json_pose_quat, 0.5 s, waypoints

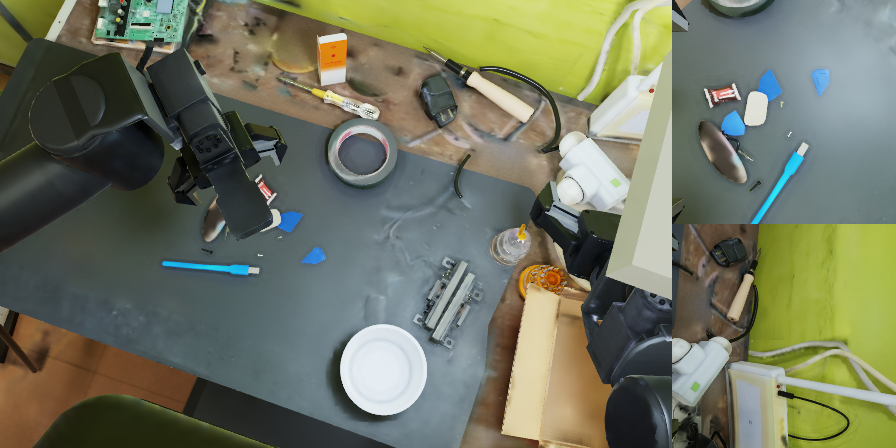R 463 -219 225, 80 13 -59, 15 -99 -1, 107. L 362 194 121, 1 -7 -100, -75 66 -5, 107. Camera 157 -23 873, 25 10 -96, 36 -93 0
{"right": {"position": [0.463, -0.219, 0.225], "rotation": [0.038, -0.888, -0.066, -0.453], "gripper": 0.107}, "left": {"position": [0.362, 0.194, 0.121], "rotation": [0.011, 0.409, -0.912, 0.034], "gripper": 0.107}}

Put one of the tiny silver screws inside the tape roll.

{"left": {"position": [0.309, 0.160, 0.047], "rotation": [0.002, 0.582, -0.813, -0.004]}}
